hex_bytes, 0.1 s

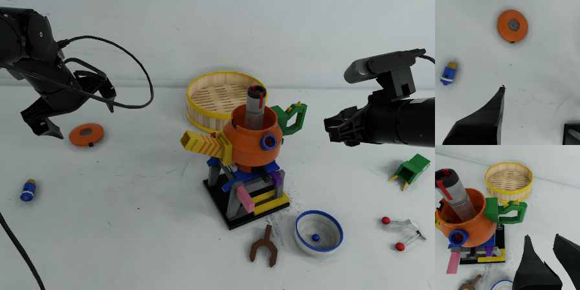R 202 306 397, -32 59 74, 92 0 39, 33. L -245 358 466, 1 91 41, 83 -23 50, 97. Camera 515, 1 67 74, 100 -1 0

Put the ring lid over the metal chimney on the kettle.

800800800800800800A8284C7F48A88758547DD061
